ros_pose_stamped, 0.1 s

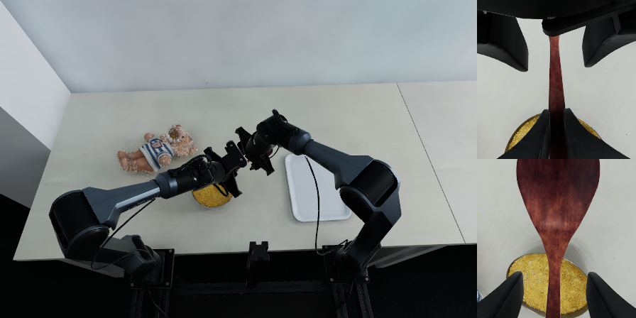R 280 -10 176, 9 23 -97, -81 -55 -21, 47. L 248 39 175, 48 -39 -79, -81 -54 -23, 14. Camera -143 22 931, 49 0 -87, -2 -100 -1
right_pose: {position: {x: 0.2802, y: -0.0095, z: 0.1760}, orientation: {x: -0.882, y: 0.455, z: 0.011, w: 0.124}}
right_gripper: {position: 0.0468}
left_pose: {position: {x: 0.2482, y: 0.0395, z: 0.1754}, orientation: {x: 0.815, y: -0.479, z: 0.324, w: 0.047}}
left_gripper: {position: 0.0136}

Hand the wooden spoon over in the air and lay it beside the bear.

right_gripper: {position: 0.0497}
left_pose: {position: {x: 0.2489, y: 0.0369, z: 0.1782}, orientation: {x: 0.812, y: -0.477, z: 0.331, w: 0.052}}
left_gripper: {position: 0.0000}
